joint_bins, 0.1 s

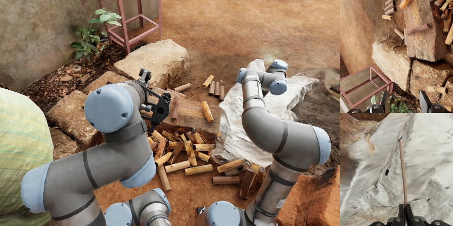R joints -107 -121 -76 -84 99 -32, 587 -487 157, -13 19 -97, 22 -95 -22, 6. L joints -68 -46 -95 -86 69 130, 316 91 628, 73 -10 -68, -59 40 -70, 46. Camera -103 31 1100, 57 -4 -82, -3 -100 3

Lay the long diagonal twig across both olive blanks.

128 128 128 128 128 129 0 128 128 128 128 128 128 136
